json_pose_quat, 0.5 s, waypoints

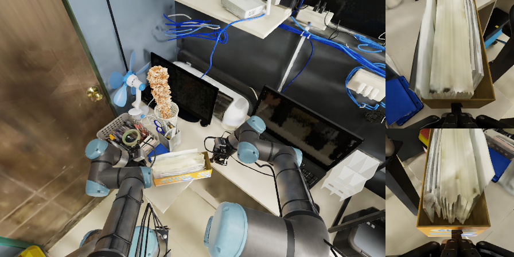R 369 -59 141, -9 49 -87, 98 19 0, 0. L 308 237 139, 10 -49 -87, -98 -20 0, 0. Camera -97 48 1086, 57 -1 -82, 1 -100 2
{"right": {"position": [0.369, -0.059, 0.141], "rotation": [0.200, -0.614, -0.745, -0.166], "gripper": 0.000}, "left": {"position": [0.308, 0.237, 0.139], "rotation": [0.163, 0.748, -0.612, 0.198], "gripper": 0.000}}

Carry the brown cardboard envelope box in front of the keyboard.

{"right": {"position": [0.344, -0.138, 0.211], "rotation": [0.185, -0.676, -0.690, -0.182]}, "left": {"position": [0.338, 0.162, 0.210], "rotation": [0.182, 0.690, -0.675, 0.187]}}
